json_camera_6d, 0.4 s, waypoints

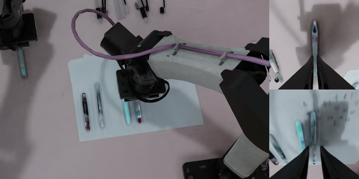R 5 7 871, -10 29 95, 98 -13 14, 27. L -280 -108 874, -12 28 95, 97 -18 18, 7. Camera 851, 12 -27 -95
{"right": {"position": [0.005, 0.007, 0.871], "rotation": [-0.163, -0.948, 0.272, 0.982, -0.128, 0.142], "gripper": 0.027}, "left": {"position": [-0.280, -0.108, 0.874], "rotation": [-0.219, -0.944, 0.249, 0.968, -0.178, 0.176], "gripper": 0.007}}

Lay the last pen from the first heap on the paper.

{"right": {"position": [0.023, -0.016, 0.818], "rotation": [-0.163, -0.952, 0.260, 0.980, -0.126, 0.152], "gripper": 0.027}, "left": {"position": [-0.259, -0.119, 0.815], "rotation": [-0.213, -0.944, 0.253, 0.969, -0.170, 0.180], "gripper": 0.000}}
